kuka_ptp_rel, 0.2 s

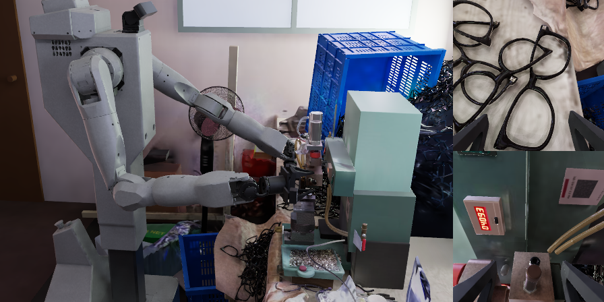R joints -14 -8 -14 87 -102 -32 -13, 750 -326 310, 95 31 1, 1 0 -100, 59. L joints 51 23 -64 -26 20 -21 70, 703 185 26, 0 -75 -66, -100 0 0, 75. Camera 642 -1749 927, -11 93 -34, 99 11 0

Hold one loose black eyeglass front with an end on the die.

R: GRIP(59.9)
L: PTP_REL {A1 -0.35, A2 -0.18, A3 -0.11, A4 0.06, A5 -0.06, A6 -0.19, A7 -0.18}
L: GRIP(69.3)
